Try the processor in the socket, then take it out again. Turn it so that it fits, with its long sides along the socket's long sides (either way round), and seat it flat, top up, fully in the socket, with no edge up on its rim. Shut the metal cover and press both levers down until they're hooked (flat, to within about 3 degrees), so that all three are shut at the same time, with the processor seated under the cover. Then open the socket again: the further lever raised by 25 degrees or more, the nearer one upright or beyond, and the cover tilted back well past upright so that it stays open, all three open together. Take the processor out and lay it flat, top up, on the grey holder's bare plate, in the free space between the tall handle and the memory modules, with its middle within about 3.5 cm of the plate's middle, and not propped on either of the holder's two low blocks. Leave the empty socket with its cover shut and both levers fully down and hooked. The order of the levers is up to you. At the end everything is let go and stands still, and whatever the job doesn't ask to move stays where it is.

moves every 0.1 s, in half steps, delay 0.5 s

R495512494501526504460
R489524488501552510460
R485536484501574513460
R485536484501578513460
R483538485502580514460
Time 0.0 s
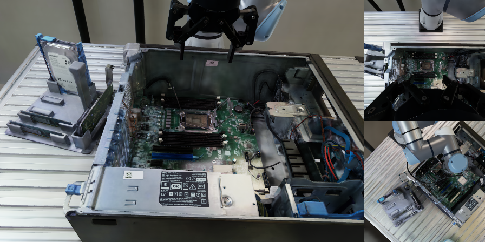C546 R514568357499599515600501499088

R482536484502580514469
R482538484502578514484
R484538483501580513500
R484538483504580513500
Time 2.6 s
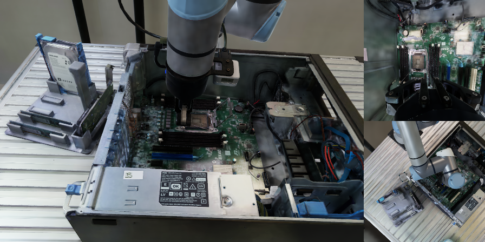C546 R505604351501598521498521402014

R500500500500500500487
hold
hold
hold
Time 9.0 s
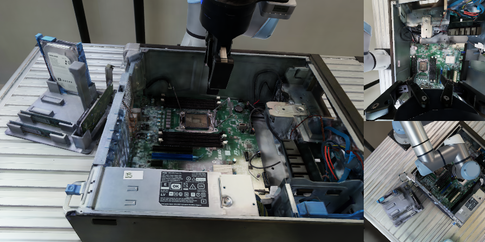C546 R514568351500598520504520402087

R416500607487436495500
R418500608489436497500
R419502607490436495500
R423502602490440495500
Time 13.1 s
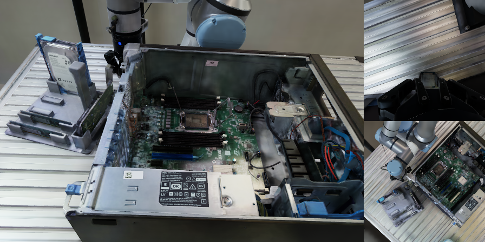C546 R469618399500600500594500467041

hold
R500488500
R501478501
R500468503
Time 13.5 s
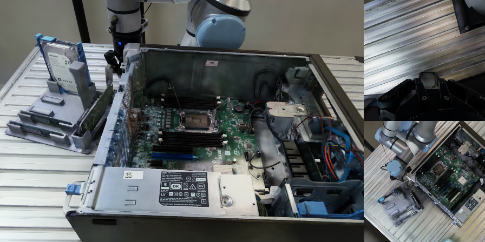C546 R469618399500600500594500467041

R500470506
R498480504
R499492501
hold
hold
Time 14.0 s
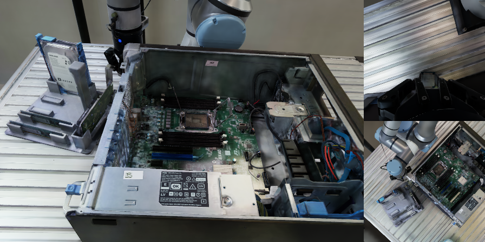C546 R469616399500600500594500467041

hold
hold
R499488501
R500478503
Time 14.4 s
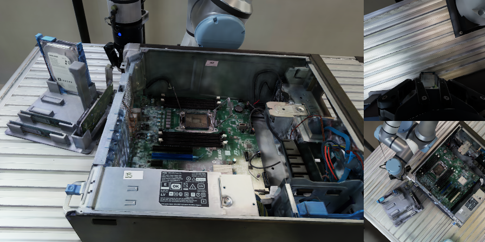C546 R469613400500600500594500467041

R503446506
R504422507
R503388511
R504374513
R504362516
R507362516
R513376505500508500490
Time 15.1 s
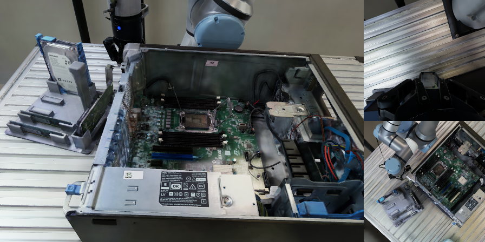C546 R470607401500600500594500467041

R520392492500516500490
R542432460500538500490
R561460437500556500490
R577488413500572500490
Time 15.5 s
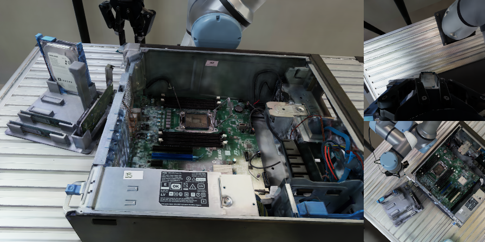C546 R470581403500600500594500467041

R580494408500576500490
R582500403500578500490
R583500402500580500490
R582500403500580500490
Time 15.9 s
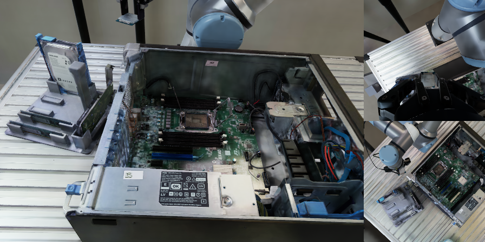C546 R475566400500600500588500453041

R582502403500580500490
R577520419500568500490
R573536431500556500490
R563568459500534500490
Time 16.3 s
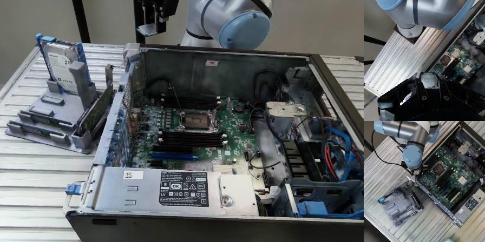C546 R492565380500600500550500413041

R559590478501520499490
R547610497501506499490
R542614501
R528612504
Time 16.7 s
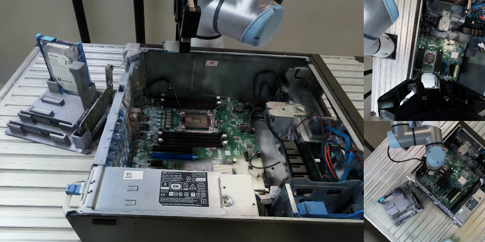C546 R506568365500600500508500400041

R520606503
R508594503
R506586503
R501564501
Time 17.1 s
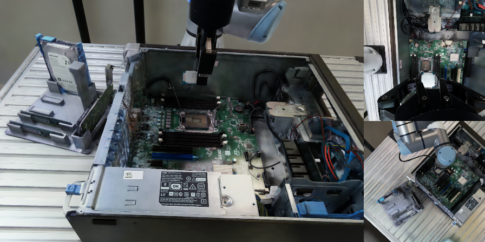C546 R516586362500600500499500400041

R501548501
R501522501
R503510503
hold
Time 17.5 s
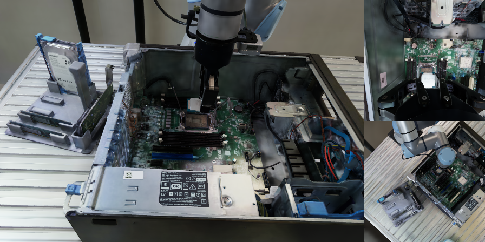C546 R518603362500600500499500400041

hold
hold
hold
R500504503
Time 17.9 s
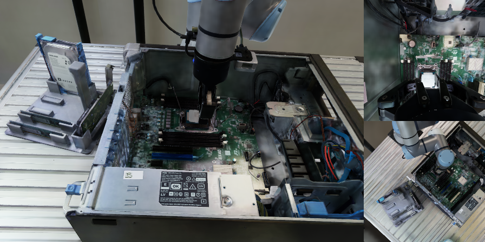C546 R518609362500600500499500400041

R499506501
R500506500
R500506500
R500506500
R500506500
R500506500
R500506500
R500506500
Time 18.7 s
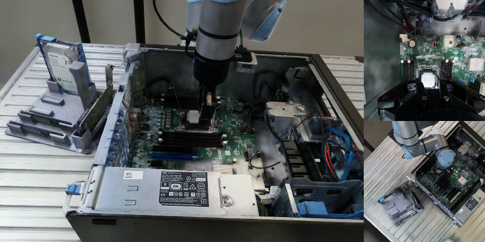C546 R518610362500600500499500400041

R500506500
hold
hold
hold
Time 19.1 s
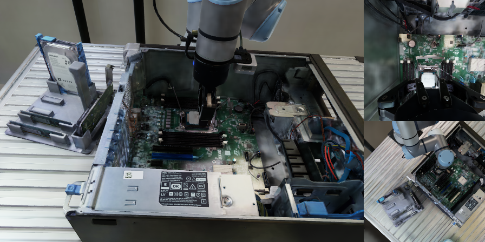C546 R518611362500600500499500400041

hold
hold
R500502500
hold
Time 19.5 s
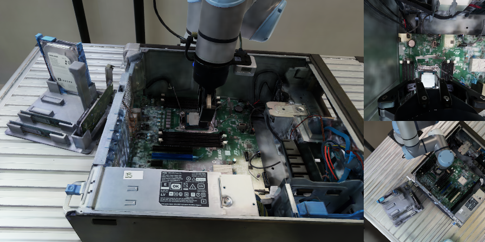C546 R518612362500600500499500400041

R500504500
hold
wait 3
R500500500500502500514
R500500500500502500510
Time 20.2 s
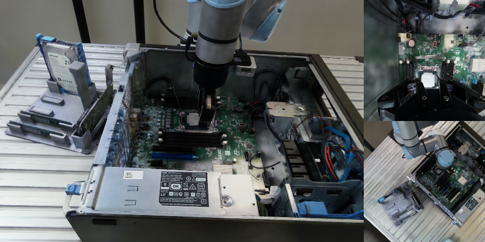C546 R518612362500600500499500400042

R500500500500500500510
hold
R500488500
R500476500
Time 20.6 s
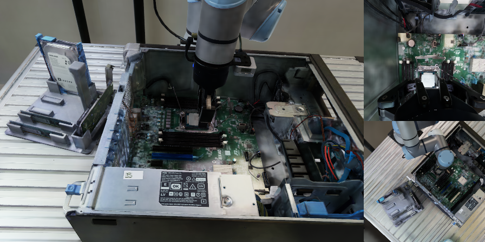C546 R518612362500600500499500400042

R499466499
R499470499
R499482499
R499492499
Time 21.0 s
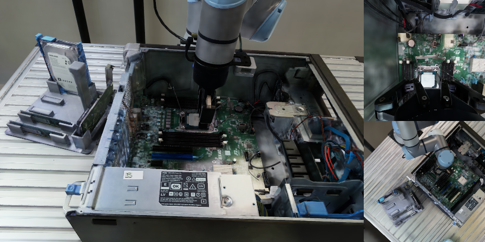C546 R518612362500600500499500400051

hold
hold
R499482499500500500516
R496468498500500500516
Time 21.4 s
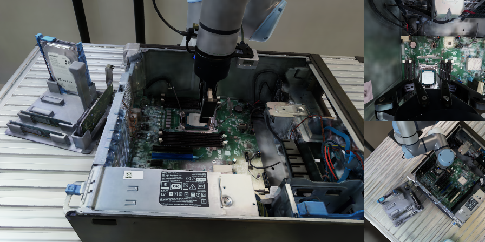C546 R518608362500600500499500400051

R497438500500500500514
R500420500
R531432498
R561462498
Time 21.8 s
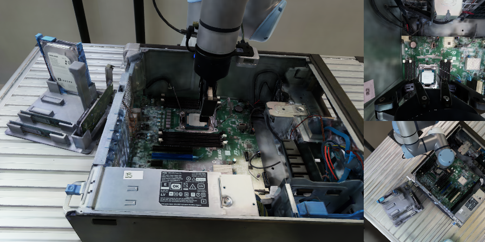C546 R518607362500600500499500400052

R582494500
R581502498
R555524497
R528540498
